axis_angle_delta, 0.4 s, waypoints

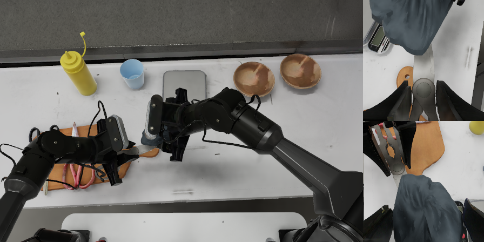R 250 49 217, 15 54 -83, 99 -6 14, 74. L 215 130 155, 21 -60 -77, -96 -29 -3, 25. Camera -3 -4 863, 39 1 -92, -1 -100 -1

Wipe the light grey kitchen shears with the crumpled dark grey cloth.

right position: -2.0 0.4 -1.3; rotation: -0.21 0.69 0.69 5.2; gripper: 3.3
left position: 0.0 0.0 0.0; gripper: 0.0
